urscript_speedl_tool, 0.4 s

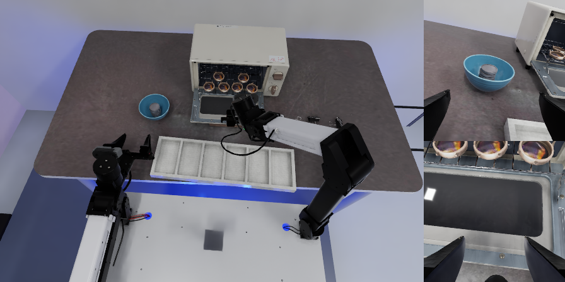R 125 774 548, -5 70 71, 100 2 5, 58. L -240 738 426, 20 17 96, 96 -21 -16, 88. Camera 857, 1 87 49, 100 -2 0

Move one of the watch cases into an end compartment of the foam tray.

speedl(in_tool([0.064, 0.119, -0.039, 0.42, 0.25, -0.37]), a=5) # right
rq_move(87) # right
speedl(in_tool([0.000, 0.000, 0.000, 0.00, 0.00, 0.00]), a=5) # left
rq_move(0) # left
